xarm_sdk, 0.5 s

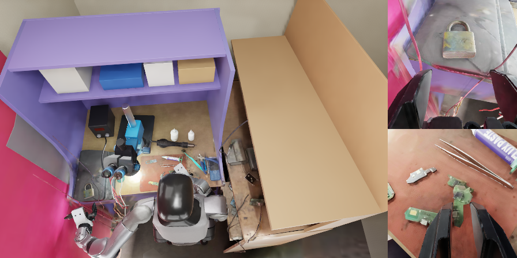R 219 34 28, 52 52 -68, 65 -76 -8, 16. L 53 449 64, 87 23 -44, 26 -97 1, 57. Camera -181 -48 1204, 50 -1 -87, -1 -100 0
right.set_servo_cartesian([218.6, 33.6, 28.2, -173.1, -46.7, 35.6])
right.set_gripper_position(172)
left.set_servo_cartesian([53.2, 449.2, 63.8, 179.1, -64.1, 15.7])
left.set_gripper_position(595)

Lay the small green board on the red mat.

right.set_servo_cartesian([223.8, 106.7, 26.6, -173.2, -47.4, 50.6])
right.set_gripper_position(127)
left.set_servo_cartesian([53.4, 449.4, 64.1, 179.1, -64.1, 15.7])
left.set_gripper_position(604)
